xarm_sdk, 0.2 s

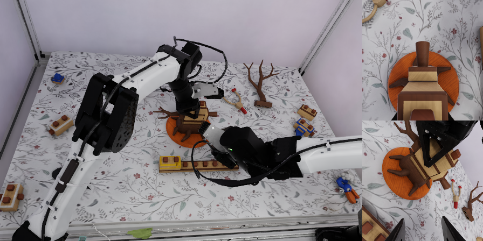R 288 -44 104, 80 16 -59, 56 -55 62, 49. L 404 17 87, 0 -48 -88, -100 1 -1, 31. Camera -122 206 699, 62 -18 -77, -10 -98 15
right.set_servo_cartesian([288.5, -43.6, 103.9, 133.5, -31.7, 74.7])
right.set_gripper_position(437)
left.set_servo_cartesian([404.3, 16.5, 87.2, -179.4, -28.6, -90.9])
left.set_gripper_position(278)

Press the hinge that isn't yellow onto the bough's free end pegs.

right.set_servo_cartesian([288.6, -43.3, 104.1, 133.5, -31.8, 74.7])
right.set_gripper_position(444)
left.set_servo_cartesian([402.6, 26.1, 57.6, -183.1, -24.9, -87.7])
left.set_gripper_position(163)
